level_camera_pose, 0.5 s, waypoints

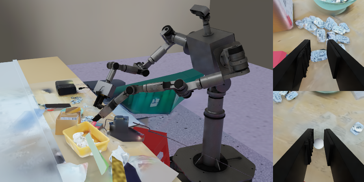R -262 806 1932, -41 79 -45, -74 0 67, 18. L -242 805 1721, -71 68 19, 26 1 96, 28. Camera 831, 0 34 94, 100 0 0
R434702733459579455426500567018 L439701680429568519526501596028

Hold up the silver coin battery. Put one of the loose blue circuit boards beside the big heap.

R434703733460580455426500567004 L439702680429568519527501596017
